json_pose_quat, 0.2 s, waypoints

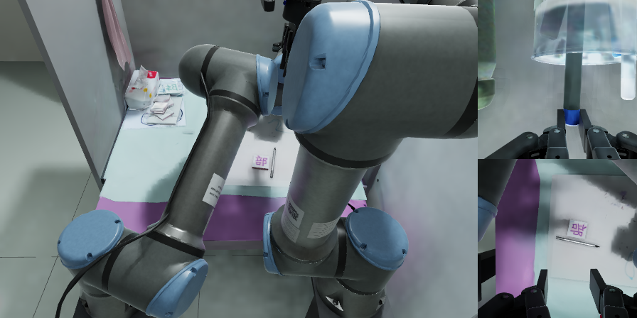R 395 -126 337, -12 14 -98, 99 4 -12, 42. L 849 -221 184, 95 -24 -19, 24 97 -3, 15. Camera -335 6 756, 71 -2 -70, -1 -100 1
{"right": {"position": [0.395, -0.126, 0.337], "rotation": [0.093, -0.692, -0.715, -0.007], "gripper": 0.042}, "left": {"position": [0.849, -0.221, 0.184], "rotation": [0.629, 0.084, 0.768, -0.087], "gripper": 0.015}}

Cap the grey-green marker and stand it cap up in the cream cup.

{"right": {"rotation": [0.095, -0.692, -0.715, -0.007]}, "left": {"position": [0.849, -0.222, 0.169], "rotation": [0.625, 0.087, 0.771, -0.084], "gripper": 0.000}}
